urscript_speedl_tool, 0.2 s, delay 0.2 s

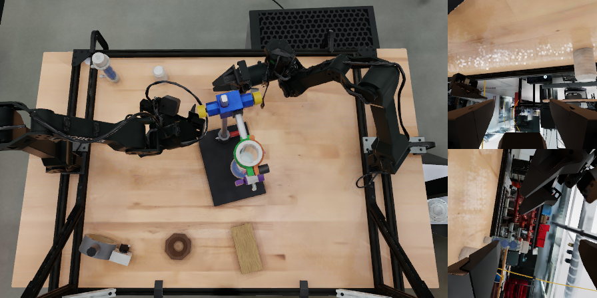R -26 816 360, -96 5 -27, 0 -98 -19, 62. L -123 836 314, 29 55 78, -94 1 34, 62. Camera 949, -1 98 21, 100 1 0

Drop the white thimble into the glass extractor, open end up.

speedl(in_tool([-0.024, -0.017, 0.044, -0.12, 0.00, -0.22]), a=5) # right
rq_move(55) # right
speedl(in_tool([-0.011, 0.045, 0.035, -0.19, -0.01, -0.17]), a=5) # left
rq_move(56) # left
